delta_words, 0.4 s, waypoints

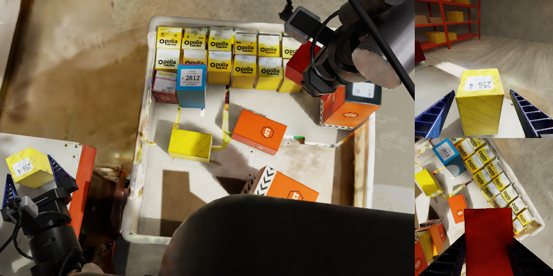R 192 723 301, -21 94 26, 61 -8 79, 57. L -377 890 148, -44 12 89, 90 -4 44, 91. Camera 1014, 0 97 23, 100 0 0

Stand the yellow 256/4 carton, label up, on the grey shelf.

R right 0 tipaway 0 close 39 L right 4 up 24 near 10 tipaway 0 open 2
